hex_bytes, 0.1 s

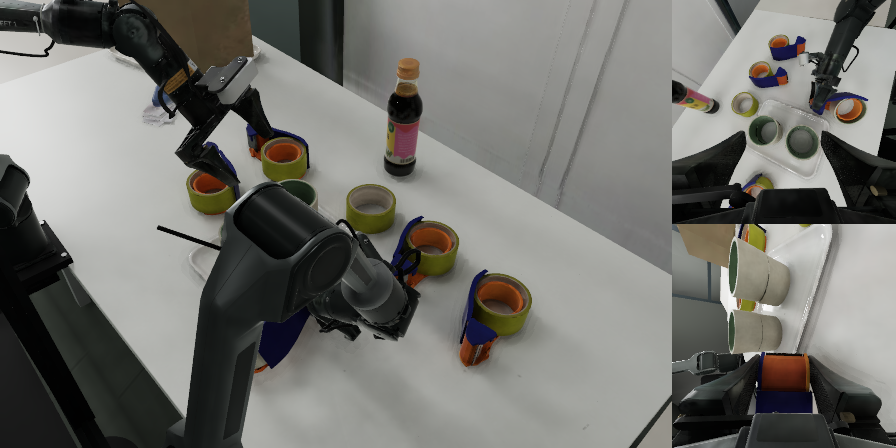R -53 690 586, -54 57 62, 53 80 -27, 59. L -129 519 701, 59 80 -13, -41 15 -90, 99. Camera 749, 0 69 73, 100 0 0

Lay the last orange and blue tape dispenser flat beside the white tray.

8078068028008008004A3800800800800800800000
